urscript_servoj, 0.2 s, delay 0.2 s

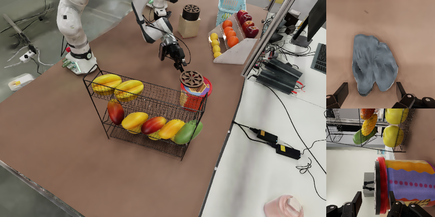R joints 43 33 -6 -117 -94 103 -121, 628 -362 174, 75 -65 -11, -10 5 -99, 50. L joints -39 21 -22 -144 27 161 -90, 192 125 10, 0 1 -100, 10 -100 -1, 86. Camera 855 -1143 871, -23 54 -81, 88 47 6
servoj([0.7494, 0.5774, -0.1040, -2.0334, -1.6338, 1.7940, -2.1153]) # right
rq_move(108) # right
servoj([-0.6777, 0.3628, -0.3858, -2.5189, 0.4650, 2.8153, -1.5694]) # left
rq_move(3) # left

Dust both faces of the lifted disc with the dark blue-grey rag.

servoj([0.7592, 0.6964, -0.1580, -1.9450, -1.7046, 1.7527, -2.0427]) # right
rq_move(106) # right
servoj([-0.6297, 0.3948, -0.3706, -2.4715, 0.4595, 2.8142, -1.4969]) # left
rq_move(1) # left
